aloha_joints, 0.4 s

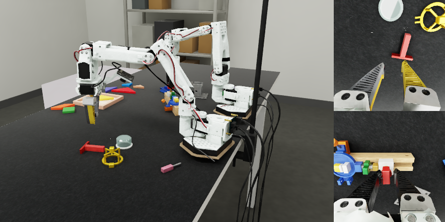R joints 8 9 6 74 -38, 213 -159 68, 3 1 -100, 64 -77 1, 11. L joints -27 33 -37 92 96, 232 220 79, 3 1 -100, -41 91 0, 19. Camera -224 738 340, 42 -84 -35, -89 -45 0
[-0.478, 0.584, -0.649, 1.611, 1.673, 0.18, 0.147, 0.156, 0.106, 1.295, -0.660, 0.10]

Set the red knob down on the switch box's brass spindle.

[-0.478, 0.584, -0.649, 1.611, 1.673, 0.18, 0.148, 0.153, 0.120, 1.293, -0.660, 0.00]
